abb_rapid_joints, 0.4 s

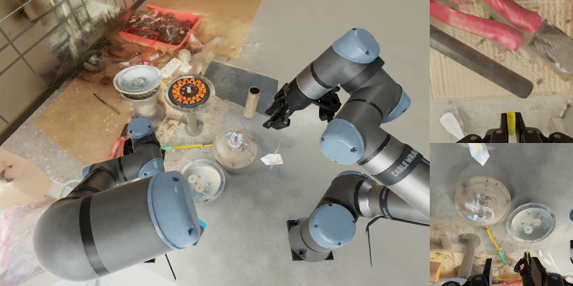R joints -41 -52 -119 -78 100 155, 272 -126 363, 11 39 -91, -97 26 0, 45. L joints -71 -73 -155 -42 90 312, 266 256 17, -1 0 -100, 92 -39 -1, 12. Camera -181 44 973, 52 -2 -85, -1 -100 1
T_ROB_R: MoveAbsJ [-41.4,-51.7,-118.7,-77.7,100.3,155.3], vmax, fine, tool0;
T_ROB_R: g_MoveTo 45.2;
T_ROB_L: MoveAbsJ [-71.5,-73.3,-155.0,-42.2,90.2,311.6], vmax, fine, tool0;
T_ROB_L: g_MoveTo 11.8;

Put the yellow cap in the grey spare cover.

T_ROB_R: g_MoveTo 45.1;
T_ROB_L: MoveAbsJ [-72.5,-64.0,-150.4,-56.1,90.2,310.5], vmax, fine, tool0;
T_ROB_L: g_MoveTo 0.0;
